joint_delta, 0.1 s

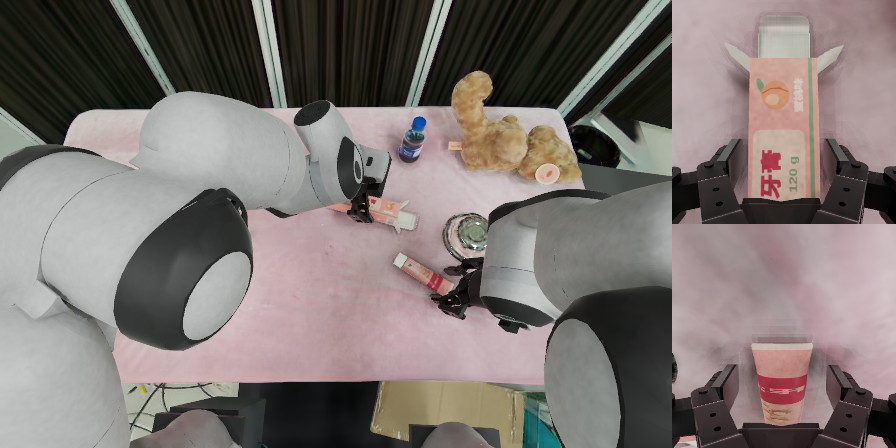R joints 28 13 -32 -159 98 147 -23, 342 -247 23, 24 43 -87, -87 50 0, 62. L joints -15 37 -14 -113 -34 150 64, 526 -85 27, -10 -41 -91, -97 24 0, 56. Camera 154 -4 825, 37 1 -93, 4 -100 1

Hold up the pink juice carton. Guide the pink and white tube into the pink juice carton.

R498495499498498500500501 L500500500500500500500499
